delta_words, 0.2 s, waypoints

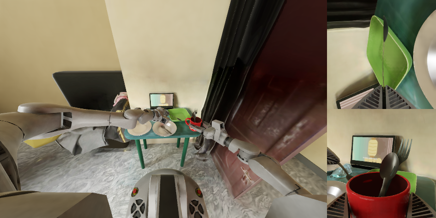R 249 464 557, -46 18 87, 88 0 47, 91. L 37 447 660, 48 46 75, -41 87 -27, 1. Base. Camera 575, 0 52 86, 100 0 0

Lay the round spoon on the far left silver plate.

R right 0 close 40 L left 3 up 2 away 3 ccw 1 close 1 B500500500
